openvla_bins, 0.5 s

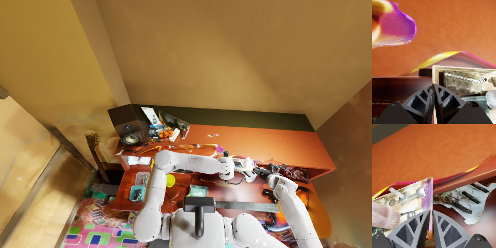R 446 289 1014, -11 -13 98, 90 41 16, 4. L 282 255 1044, 32 13 94, 94 -14 -30, 5. Camera 1251, 2 -63 -78

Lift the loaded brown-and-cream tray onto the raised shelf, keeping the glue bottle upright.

129 111 144 128 128 128 0 129 111 143 128 128 128 0
